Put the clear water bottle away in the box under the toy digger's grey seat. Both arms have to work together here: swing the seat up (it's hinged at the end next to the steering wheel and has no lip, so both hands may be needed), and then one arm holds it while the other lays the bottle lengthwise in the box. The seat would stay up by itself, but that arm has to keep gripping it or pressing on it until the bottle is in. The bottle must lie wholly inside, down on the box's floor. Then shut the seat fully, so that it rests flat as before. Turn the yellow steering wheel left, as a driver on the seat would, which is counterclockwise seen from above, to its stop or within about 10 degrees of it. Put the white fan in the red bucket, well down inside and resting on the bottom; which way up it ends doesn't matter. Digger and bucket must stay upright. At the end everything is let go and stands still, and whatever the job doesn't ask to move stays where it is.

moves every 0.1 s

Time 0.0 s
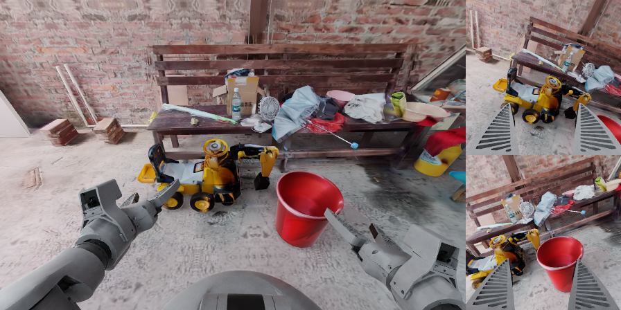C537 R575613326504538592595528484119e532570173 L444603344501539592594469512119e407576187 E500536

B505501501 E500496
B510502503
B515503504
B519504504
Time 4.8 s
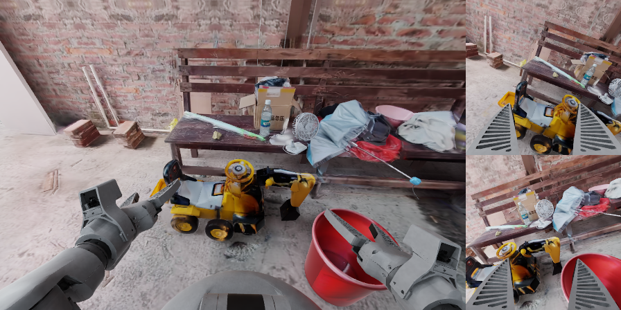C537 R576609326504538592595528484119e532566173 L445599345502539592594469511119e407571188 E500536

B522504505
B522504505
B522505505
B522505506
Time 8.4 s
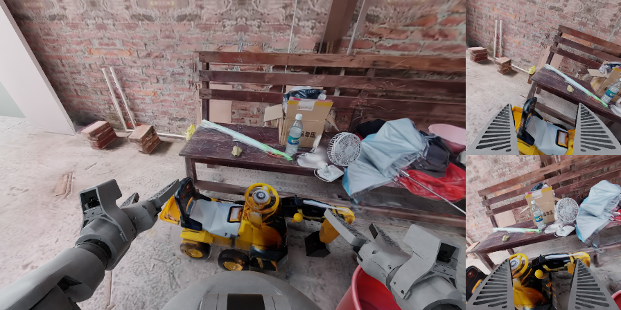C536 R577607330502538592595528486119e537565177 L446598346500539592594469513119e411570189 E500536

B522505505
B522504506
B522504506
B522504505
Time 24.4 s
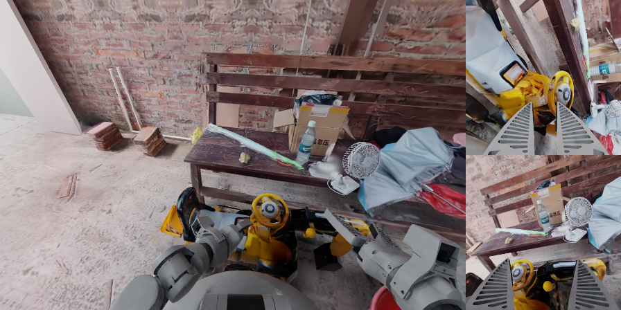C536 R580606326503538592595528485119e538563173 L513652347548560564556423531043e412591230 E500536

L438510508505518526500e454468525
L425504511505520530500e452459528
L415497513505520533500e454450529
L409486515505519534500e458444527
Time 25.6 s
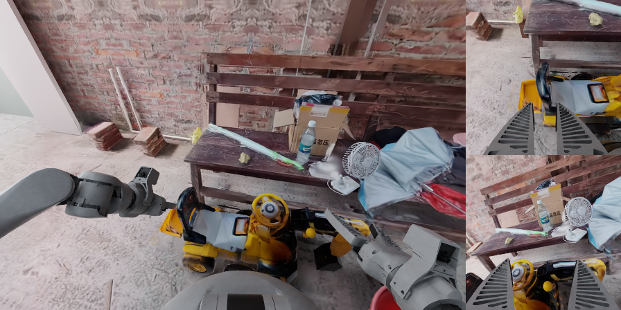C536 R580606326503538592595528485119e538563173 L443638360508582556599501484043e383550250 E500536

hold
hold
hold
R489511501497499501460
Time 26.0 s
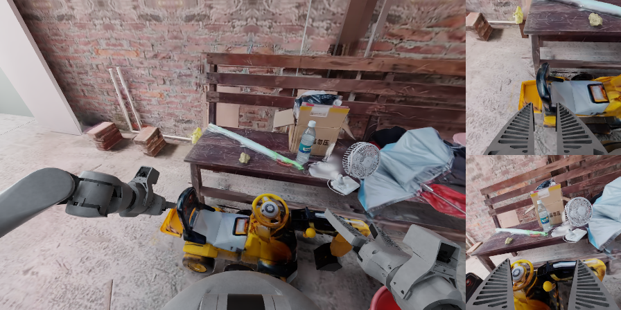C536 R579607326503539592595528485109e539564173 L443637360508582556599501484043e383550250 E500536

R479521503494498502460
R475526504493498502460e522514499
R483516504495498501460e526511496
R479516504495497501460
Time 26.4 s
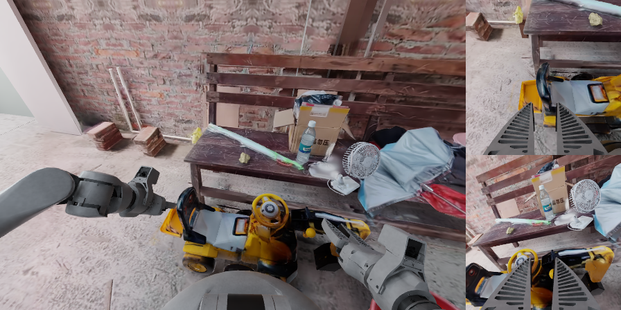C536 R571616327500547588594529484035e545568173 L443637360508582556599501484043e383550250 E500536

R477521504494497501460
R474525505493497501473e512519510
R483516504496498501494e513514507
R480515504496498502500
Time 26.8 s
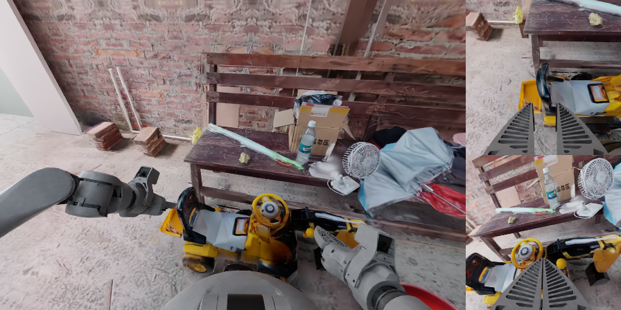C536 R563624328497554584594530484000e548574176 L443637360508582556599501484043e383550250 E500536

R476522504494498502500
R474525506493497502500
R484516505495498501500
R484515505496499501500e502514514
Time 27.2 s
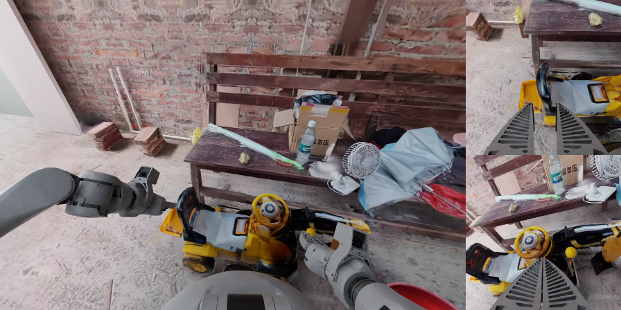C536 R555633330493561579594531484000e547580183 L443637360508582556599501484043e383550250 E500536

R478521504494498501500e501516517
R472525505493497502500
R481515505496498502500
R481514505496499502500
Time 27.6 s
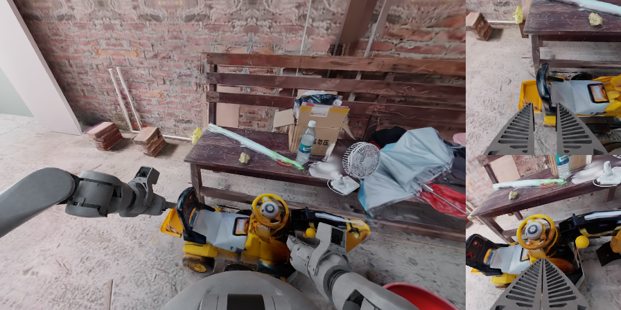C536 R546641331490567573594531484000e546585189 L443637360508582556599501484043e383550250 E500536

R476521504493498502500
R473524505493497502500e496516526
R481514506496498502500e503512516
R482515505496498502500
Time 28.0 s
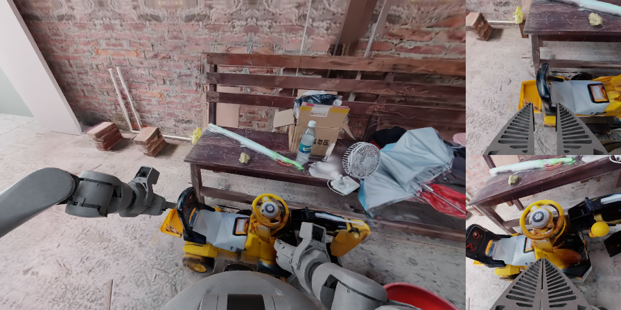C536 R538650332487573567593532484000e544590197 L443637360508582556599501484043e383550250 E500536

R477522504494498502500
R471524505493498502500
R480514505495499502500e500509518
R481514506496499502500e504510518
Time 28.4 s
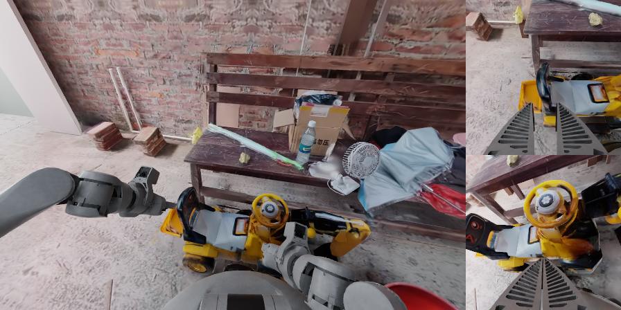C536 R529658333483579560593533483000e541593205 L443637360508582556599501484043e383550250 E500536

R481522506495498501500
R473523506494497502500
R479513505496498502500
R478512506497499502500e504507516
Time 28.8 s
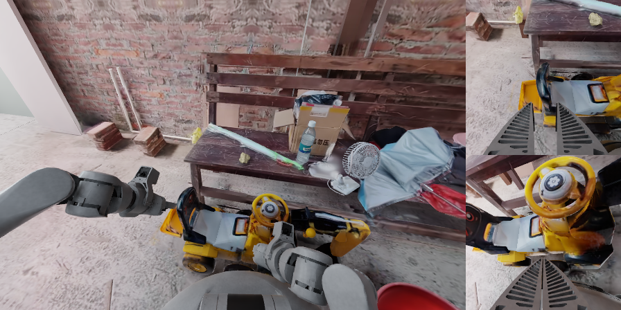C536 R521667335480582553593534483000e539595212 L443637360508582556599501484043e383550250 E500536

R473517507496499501500e506508517
R474521509496498500500
R481511508
R479509508
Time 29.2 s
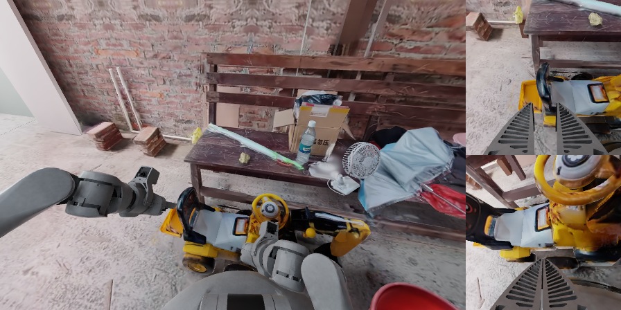C536 R512674337478584549593533483000e540597218 L443637360508582556599501484043e383550250 E500536

R473513510499500501500e501503512
R470516511e500504516
R482510509
R481509509
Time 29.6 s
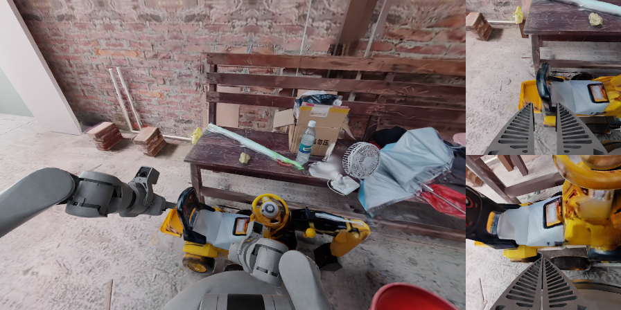C536 R502683342478585548592534482000e538601223 L443641362509582556598501483043e383553253 E500536

R473512511
R469512512
R479508509
R482506508e500502512
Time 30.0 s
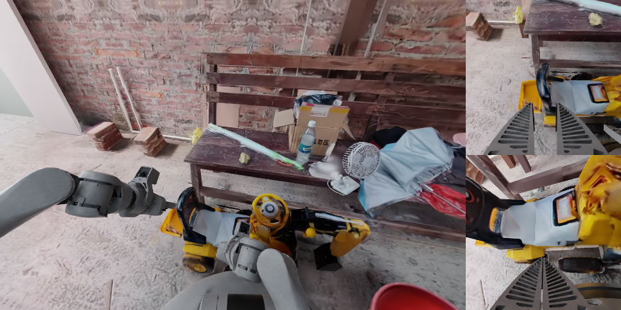C536 R492687345478585548592534482000e536601228 L443641362509582556598501483043e383553253 E500536

R483506508e502502513
R486506508
R488504506
R488503505
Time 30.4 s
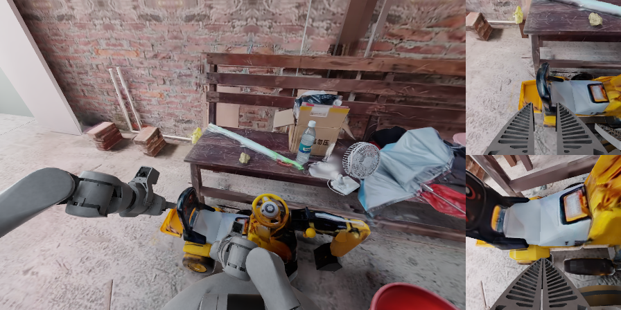C536 R487690347478585548592534482000e536601231 L443641362509582556598501483043e383553253 E500536

R491502505
R492501504e504502507
R493500504e505503507
R497502504
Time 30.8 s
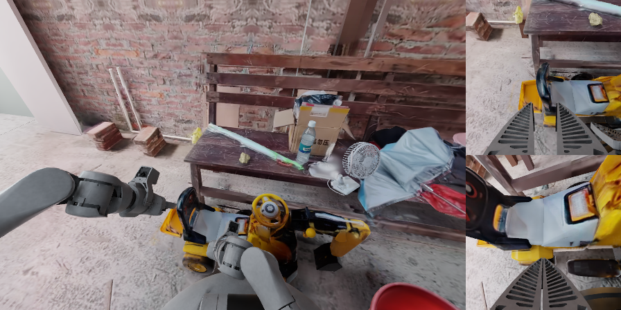C536 R485691349478585548592534482000e536601233 L443641362509582556598501483043e383553253 E500536

R495501502
R494501502
R494500502
R495499502
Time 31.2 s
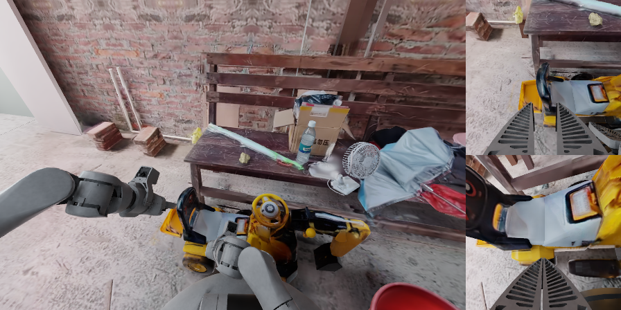C536 R484692349478585548592534481000e536601234 L443641362509582556598501483043e383553253 E500536

R497498502e503502504
R498498502e504502503
hold
hold
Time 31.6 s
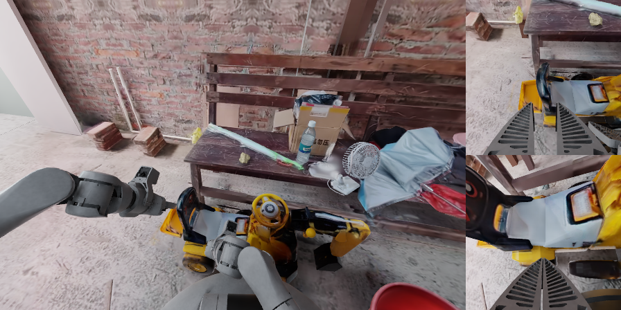C536 R483692350478585548592534482000e537602235 L443641362509582556598501483043e383553253 E500536

hold
hold
hold
hold
R500503501 L500504503500500500539
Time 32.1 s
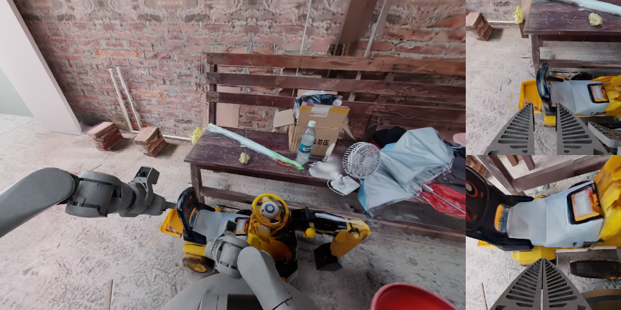C536 R483692350478585548592534482000e537602235 L444641362509582556598501483052e383553253 E500536

R500507502 L501509506500500500539
R500508503 L500510511501500500520
R501507504 L500509512
R502506504 L500507511
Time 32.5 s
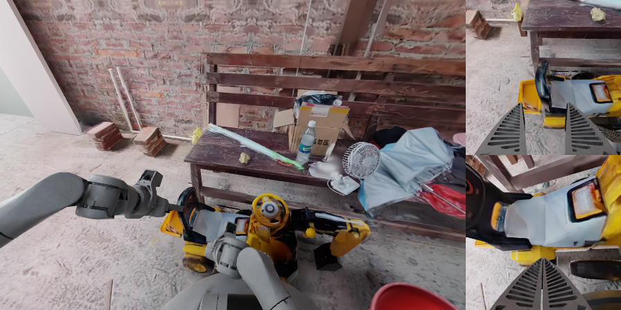C536 R483695350478585548592535482000e537602236 L444646365509582556598501482081e384556256 E500536

R502507504 L501507511
R503508505e506503508 L501509511
R503508505e507503509 L500509511
R504508506 L500509511
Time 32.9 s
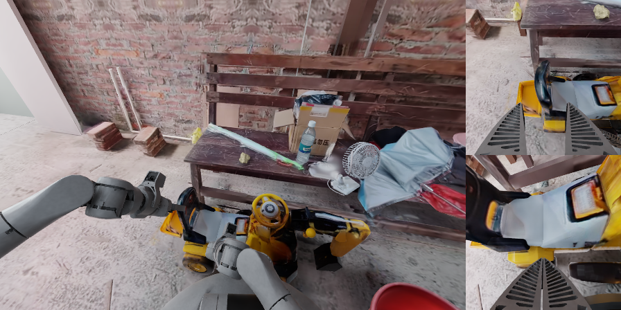C536 R483699351478585548592534482000e539603238 L445651368509582556598501482081e386560258 E500536

R502507504 L501509510
R500506503 L501509510
R500507504 L500509510
R501508505 L500509510
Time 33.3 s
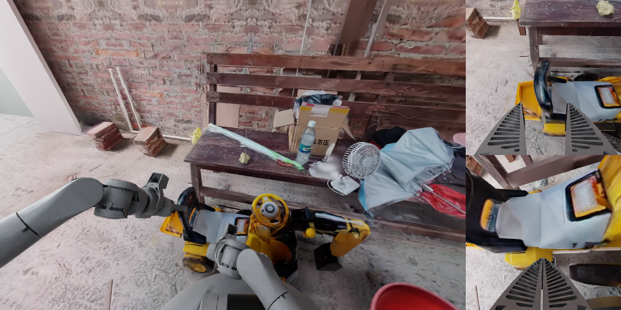C536 R483702352478585548592534481000e539603240 L445655371509582556598501482081e387563261 E500536

R501507505 L501510510
R502506504e506502508 L501509510
R502506504e507502508 L501508510
R505507506 L501508510
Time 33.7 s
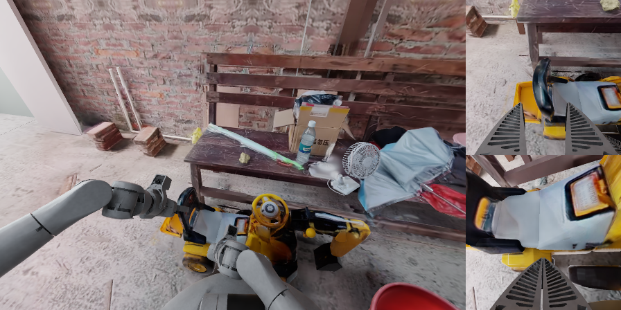C536 R484705354478585548592534482000e541603243 L446660374509582556598501482081e389566263 E500536

R501506505 L501508510
R499505503 L500507510
R499504503 L500506509
R499503503 L500505508
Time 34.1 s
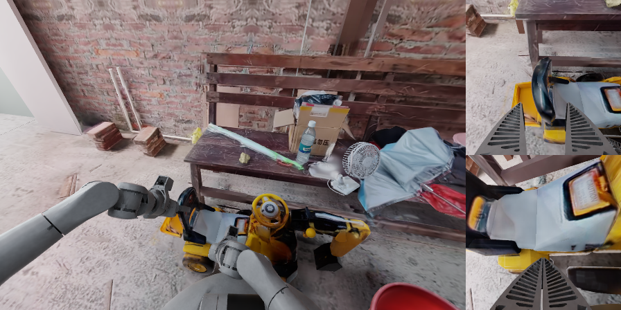C536 R485708354478585548592534481000e541603244 L446664377509582556598501482081e391568265 E500536

R499502503 L500503507
R499501502 L500503506
R499499502e505501504 L500503506
R499498501e506502504 L500504506
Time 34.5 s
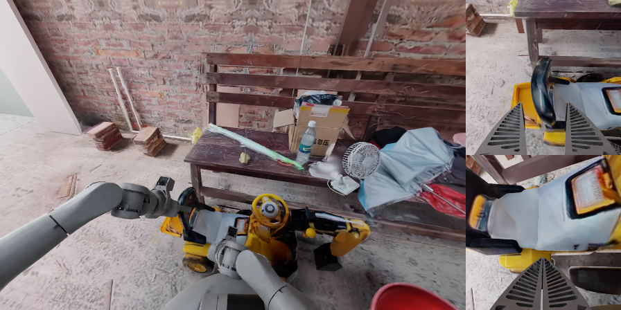C536 R484708354478585548592534482000e542603245 L447666378509582556598501482081e392569266 E500536

R503500503 L500503506
R501499502 L500502505
L500502505
L500503505
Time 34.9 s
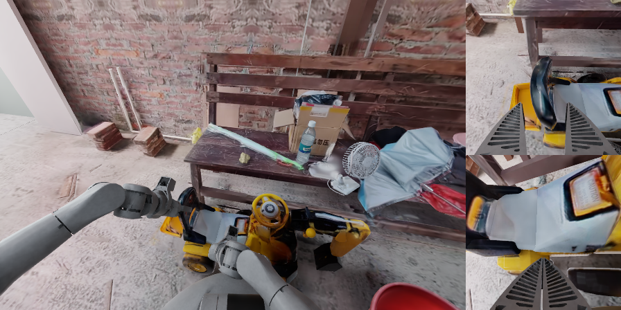C536 R484708355478585548592534482000e542604246 L447667379509582556598501482081e393570267 E500536

L500502505
L500502505
L499502505
L499502505
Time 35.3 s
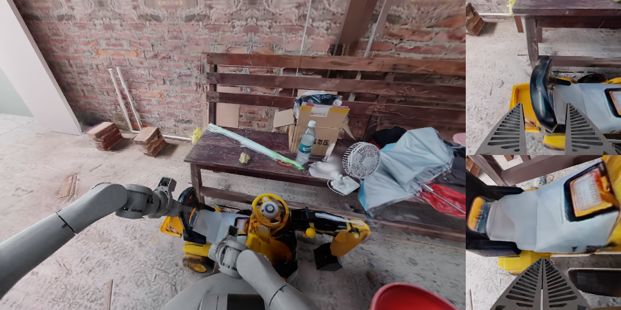C536 R484708355478585549592534482000e542604246 L447669381509582556598501482081e394571268 E500536

L500502505
L500503505
Re505501503 L500503505
Re505501503 L500501504
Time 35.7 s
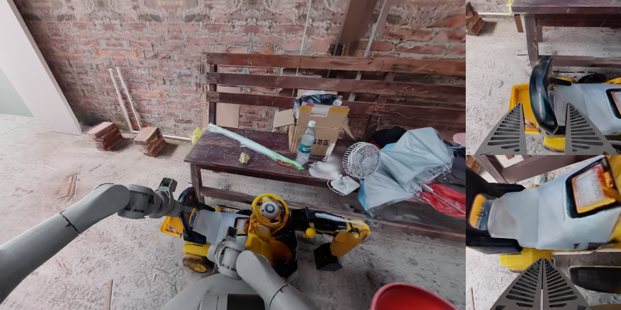C536 R483708354478585548592534482000e543604246 L447670382509582556598501482081e394571269 E500536

R504500504 L500499503
R502500503 L499499502
R501500502 L499499502
hold
hold
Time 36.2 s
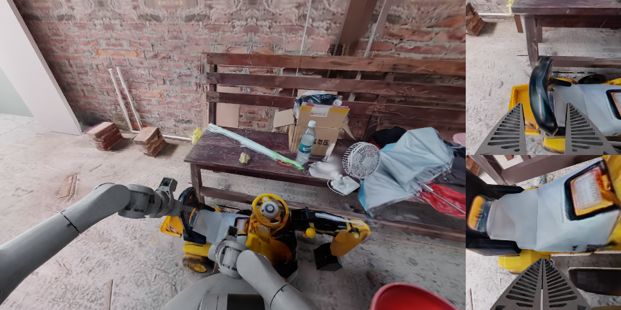C536 R484708355478585548592534482000e544604246 L447670382509582556598501482081e395571269 E500536

L499500501501500499460
L499500501501500499460
L498501499500500500460
L499501499500500500460
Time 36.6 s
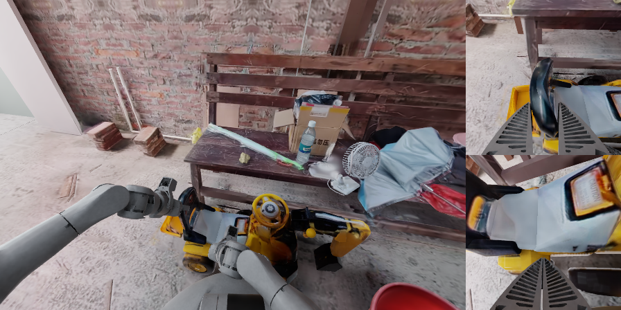C536 R484708355478585548592534482000e544604246 L447670383510582557598500482050e394571269 E500536

L499501499500500500460
L499501499500500500460
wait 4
L500501500
L501501502
L501501502
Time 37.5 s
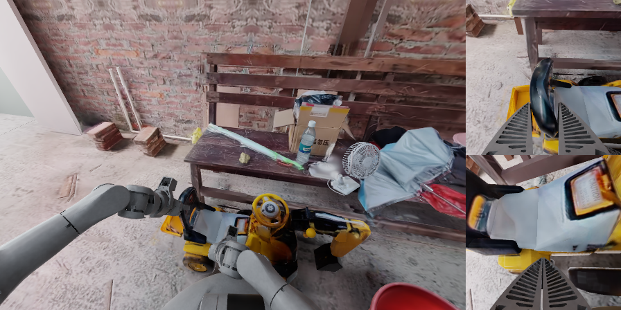C536 R484705353478585548592534483000e545601245 L447666381509581557599500484050e395568266 E500536

L502500502
L502501502
L502501502
L502501502
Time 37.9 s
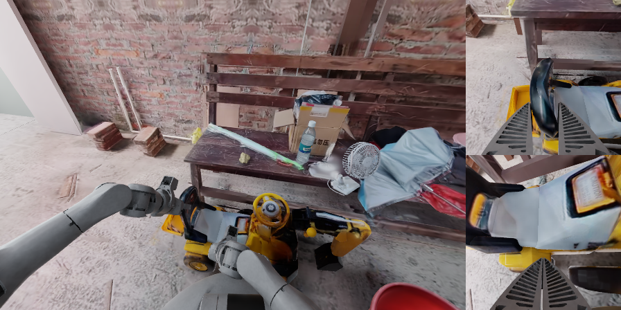C536 R484705353478585548592534483000e545601245 L448666382509581557599500484050e396568267 E500536

L501501502
hold
hold
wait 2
R501501501
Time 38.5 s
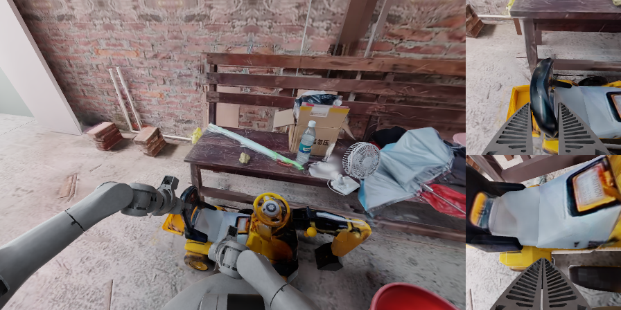C536 R484705353478585548592534483000e545601245 L448666383509581557599500484050e396569268 E500536

R501502502
R501503503
R501503503
R501503503
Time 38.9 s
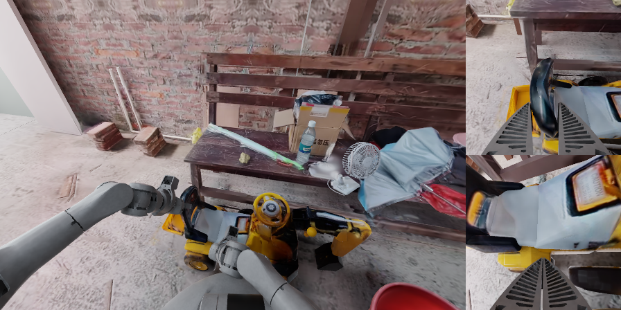C536 R484706354477585548592534483000e544600246 L448666383509581557599500484050e396569268 E500536

R501503504500501500500
R501503504
R501502504
R502503504 L500500499499501501490
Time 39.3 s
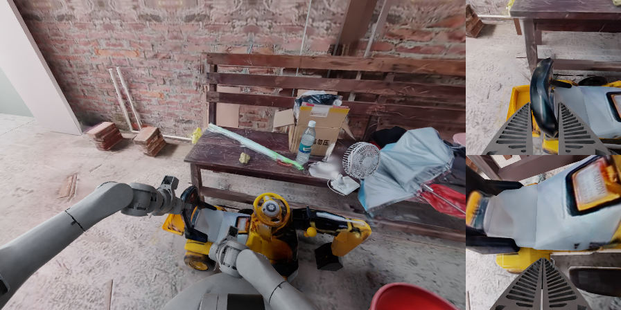C536 R484708355478585548592534482000e544600248 L448666383509581557599500483050e396569268 E500536

R502503505500501499500
R502501504
R502501504
R503503504 L500501500
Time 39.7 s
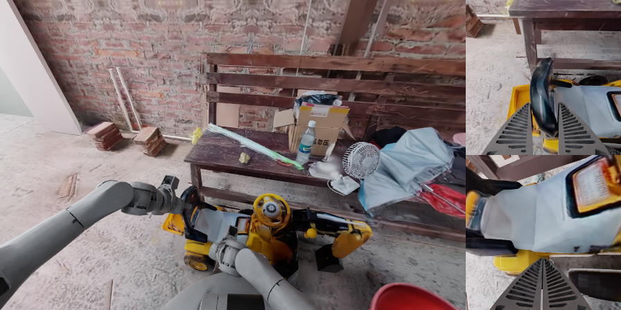C536 R484709356478585548592534482000e543600249 L448666383509582557598501483050e396568268 E500536

R503503504500501500500
R502502505
R502502505 L500500500500501500490
R502502505500501500500e503500505
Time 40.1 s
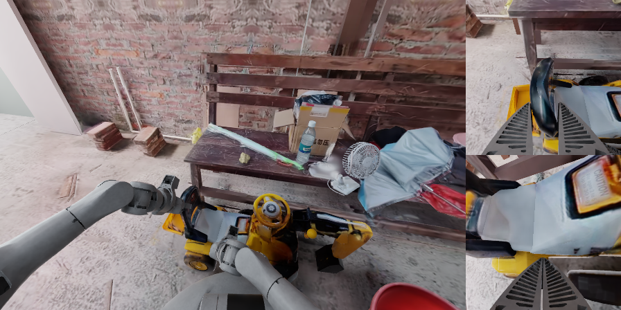C536 R484710357479585548592534481000e542599251 L448666383510582557598501482050e396568269 E500536

R503502504
R504502504
R502501503 L500500500500502500490
R500500503
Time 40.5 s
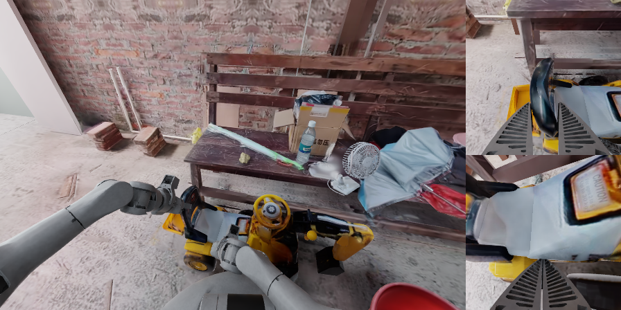C536 R486711359479585548592533481000e543599253 L448666383511582557598501481050e396568269 E500536

R499500503
R499499503
R499499503
R499500503
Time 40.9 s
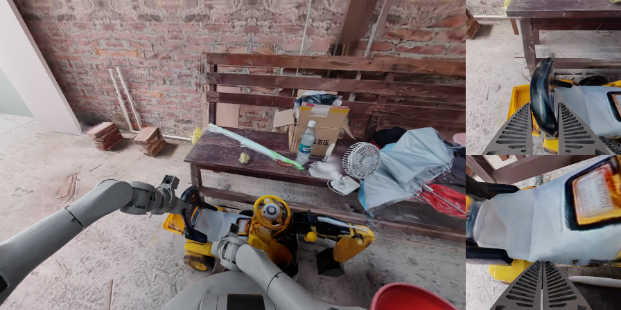C536 R486711360479585548592533481000e543599254 L448666383511582556598501480050e396568269 E500536

R500500503
R500499504
R500499504
R500500500
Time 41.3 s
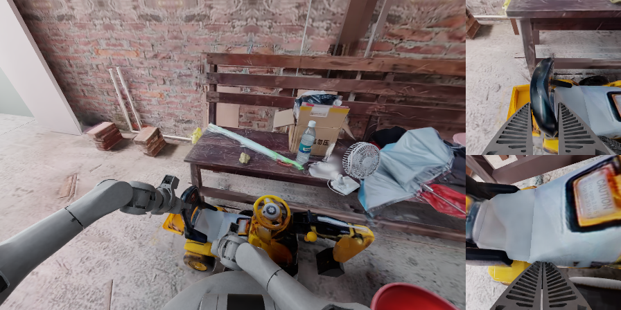C536 R486711360479585548592533481000e543598255 L448666383511582556598501480050e396568269 E500536

hold
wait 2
R501499501
R501499502
R501500503
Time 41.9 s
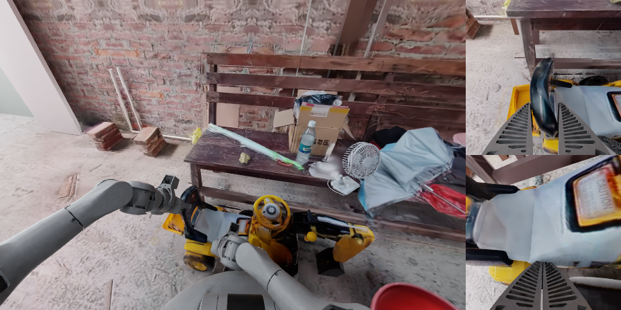C536 R486711360479585548592534481000e543598255 L448666383511582556598501480050e396568269 E500536

R501500504
R501499505
R502498505
R501496506
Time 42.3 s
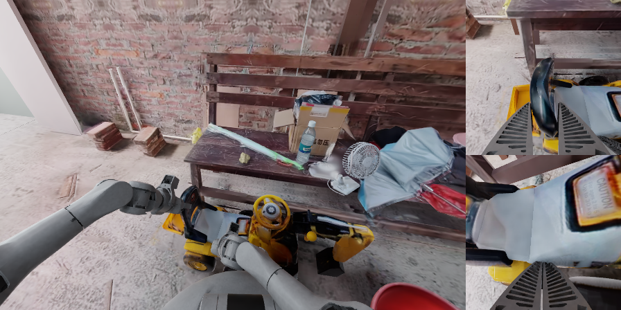C536 R486711361479585548592534481000e542598255 L448666383511582557598501480050e396568269 E500536

R501495506501501500500
R500492506502501501500
R499489507503502501500
R499487506503502501500
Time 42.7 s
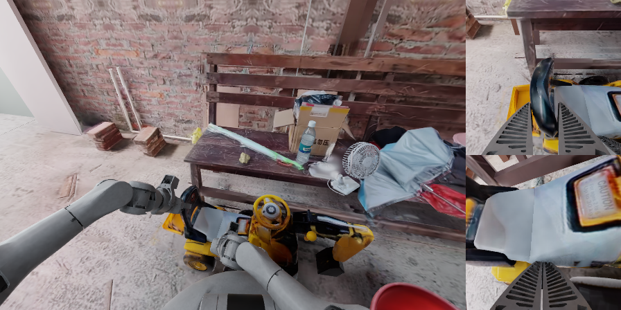C536 R485709361478585549592535480000e543599254 L448666383511582557598501481050e396568269 E500536

R499485506504502501500
R500484507504501501500
R501483506504501501500e509505492
R501482506505502501500
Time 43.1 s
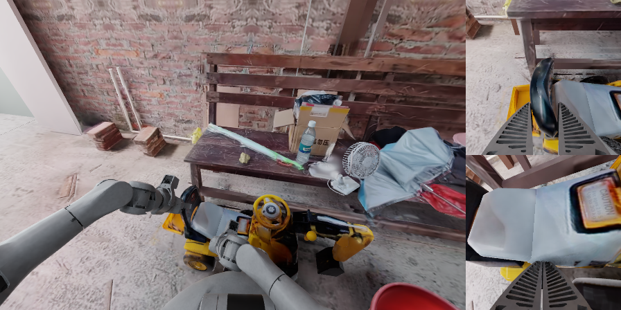C536 R484707363478582552590537480000e544603251 L449670385511582557598501479050e395571272 E500536

R503482507505502501500
R504480506505502501500
R505479506505502501500
R506480506505503501500
